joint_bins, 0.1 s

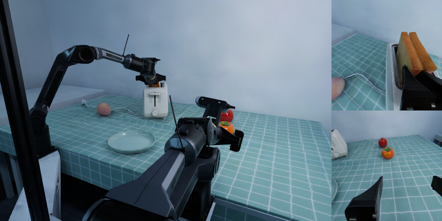R joints 2 1 1 -7 25 12, 170 -301 117, 92 -1 -40, -5 -99 -9, 100. L joints -34 121 -98 71 57 -99, 528 138 187, 80 42 -43, 46 -89 0, 14. Camera -426 -435 371, 85 44 -29, 46 -89 0

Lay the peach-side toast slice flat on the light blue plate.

128 128 128 128 128 128 255 128 126 117 122 133 141 17
